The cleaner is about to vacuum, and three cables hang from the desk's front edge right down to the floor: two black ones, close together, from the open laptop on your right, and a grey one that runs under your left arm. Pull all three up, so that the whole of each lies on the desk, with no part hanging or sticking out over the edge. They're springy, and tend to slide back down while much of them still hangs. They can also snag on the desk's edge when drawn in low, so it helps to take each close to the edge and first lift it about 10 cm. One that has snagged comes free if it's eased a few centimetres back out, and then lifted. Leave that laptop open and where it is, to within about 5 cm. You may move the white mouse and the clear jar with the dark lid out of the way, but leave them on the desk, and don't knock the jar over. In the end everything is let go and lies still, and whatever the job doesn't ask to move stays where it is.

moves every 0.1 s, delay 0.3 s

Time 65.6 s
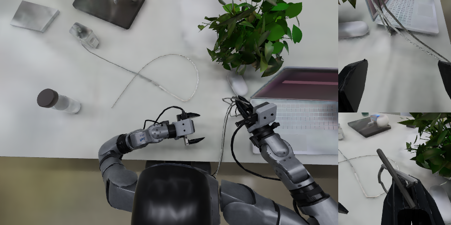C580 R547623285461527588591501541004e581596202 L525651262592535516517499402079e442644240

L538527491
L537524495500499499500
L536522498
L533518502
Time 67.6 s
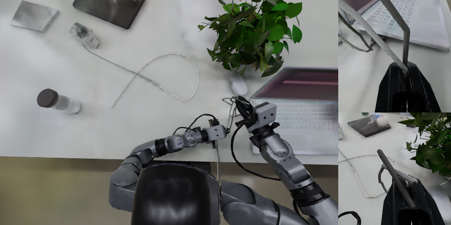C580 R547623284461527588591501541004e581596202 L555666260593530520522497402003e468652238

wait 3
R500500500500500500540
R500500500500500500540
R501504499498500499530 L500499502
R501505498498500499510 L500499502
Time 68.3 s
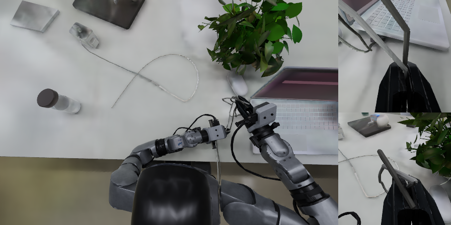C580 R547622285461526588591500541009e581596202 L555666260593531519521497402003e468652237

R501505499 L500499502
R501503499
R501503499
R501502499
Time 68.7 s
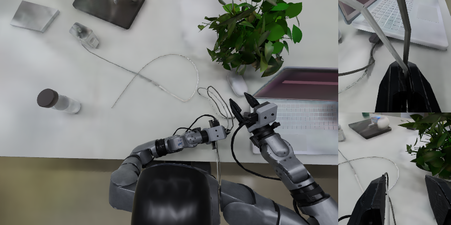C580 R547622285460526588591500541043e581596202 L555666259593531519521496402003e468652237

R505503494500498500500 L497493503
R510505488500496500500 L494486504501501501498
R522510475500492499500 L486469507501502501498
R531514465500488499500 L480457510501503502498
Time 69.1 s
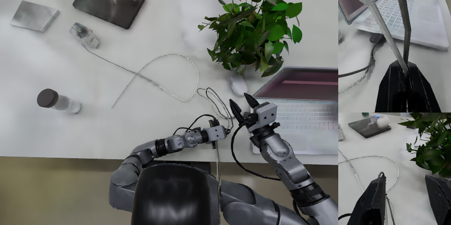C580 R547622285461526588591500541043e581596202 L555666260593530519521496402003e468652237

R539521461497487497500 L477445512502503502498
R539528461494487494500 L478441513502503502498
R542536466488490491500 L481438515504501502498
R543541470485492488500 L484436517505500501498
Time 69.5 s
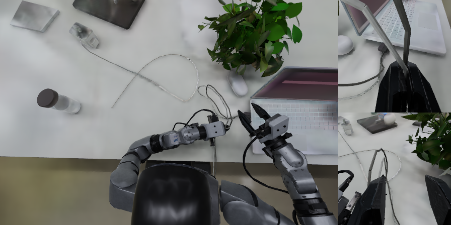C580 R555626275452526583587501550043e578599192 L551654263594531518519499402003e466649243

R543545475482494486500 L487433517507499501498
R543545478482496486500 L488434520508498502498
R534536483485498489500 L491433523510498502498
R526526487489499492500 L493434527511498503498
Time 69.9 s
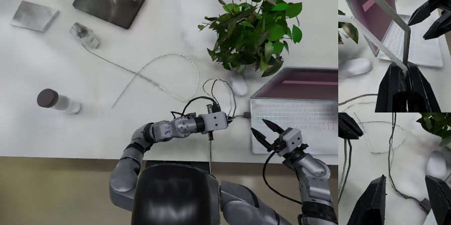C580 R569639263445543572580500561043e577600191 L546630268594529517516507402003e470640254

R513513492494500496500 L496432529513498503498
R507506496498500498500 L497431531515498503498
R502501499 L498435537518497502498
R502500499 L499443543521497502498
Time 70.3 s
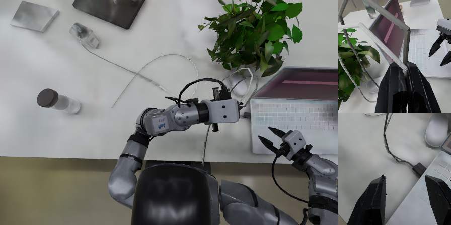C580 R580650258449560562577501563043e579601195 L545603274594528521514525404003e476620264

L496459553523496502498
L491470561525494502498
L480488562523493503498
L471499560521492503498
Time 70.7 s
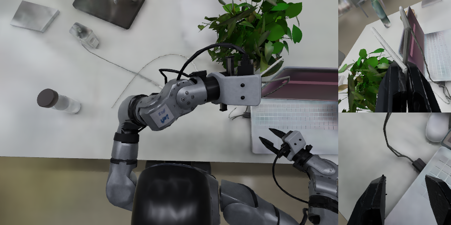C580 R580651257450562561577501564043e579601195 L545582285593525528513548413003e471598267

L458510551515494503498
L451516544510495503498
L444520531507497504498
L443523523505498504498
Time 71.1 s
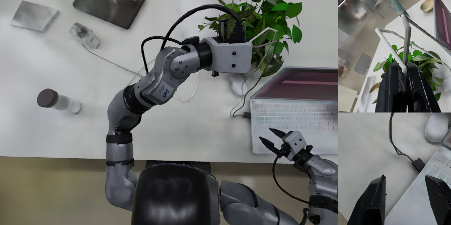C580 R581651257450562561577500563043e579601195 L539581305590521538515567428003e465597267

L441528511503499504498
L442531502502501504498
L440533493501502504498
L441533487501504503498e463526475
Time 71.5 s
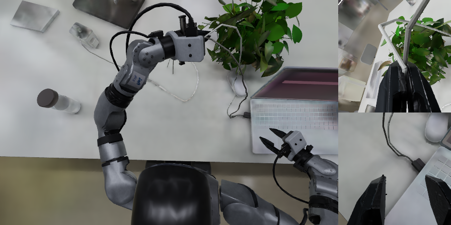C580 R581651257450562561577500563043e579601195 L519593317587525543513572431003e452605265

L441534484500504503498e467524472
L441532486501502504498
L442534487501500505498
L445540488499498505498
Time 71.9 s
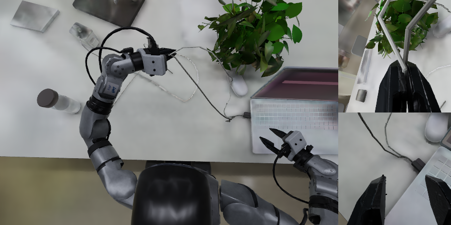C580 R581651257450562561577500563043e579601195 L498612314586534539506569428003e438615257

L450546488497495506498
L453548488497493507498
L455551489496492508498
L455552491495491508498e495514482
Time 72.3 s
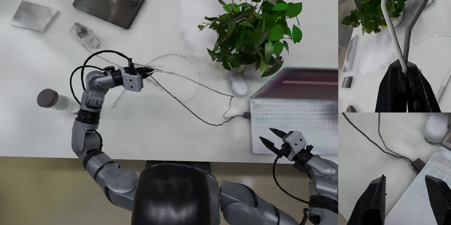C580 R581651257450561561577500563043e579601195 L479631308583543536500565424003e430621247

L457548495495489508498e499513487
L458544499494487508498
L461536504494485507498
L464533507493484506498
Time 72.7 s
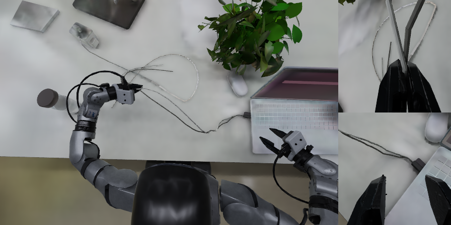C580 R581651257450561561577500563043e579601195 L465654302575554537499557418003e427626240

L466531507492483506498
L467529508491483506498
L472520508493486504498
L477513507495489503498
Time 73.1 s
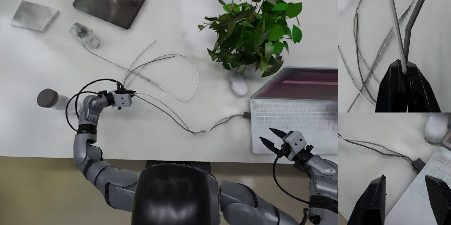C580 R581651257450561561577500563043e579601195 L455668302565563542507550414003e428630238

L483505505498492502498
L487500503500495502498
L489497504501496501498
L491496503501497501498
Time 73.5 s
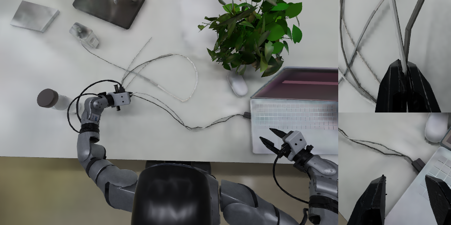C580 R581651257450561561577500563043e579601195 L450677303558569543516543411003e430631239

L490496503501497501498
L491495503501497501498
L492496503
L495497502
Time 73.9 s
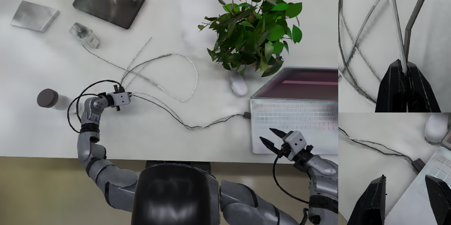C580 R581651257450561561577500563043e579601195 L449677303557570544517542411003e430631240

L497497502
L498498501
hold
hold
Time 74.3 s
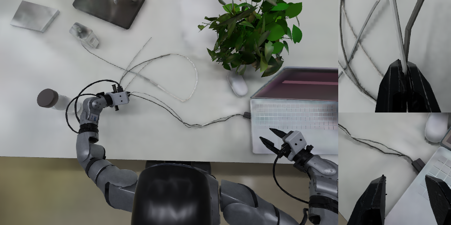C580 R581651257450561561577500563043e579601195 L447677304555570545518543412003e429631239

hold
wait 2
L500500500500500500540
L500500500500500500540
L501500500500500500530
